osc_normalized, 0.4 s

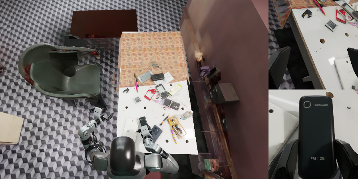R 216 -125 45, 79 9 -60, 24 -96 17, 46. L 311 141 145, 69 -54 -48, -44 -84 32, 82. Camera 70 -33 1122, 39 -1 -92, -1 -100 1

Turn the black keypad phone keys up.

[0.004, 0.005, 0.058, -0.149, -0.220, 0.162, 0.99, -0.062, -0.135, -0.013, -0.101, 0.141, -0.152, -1.00]
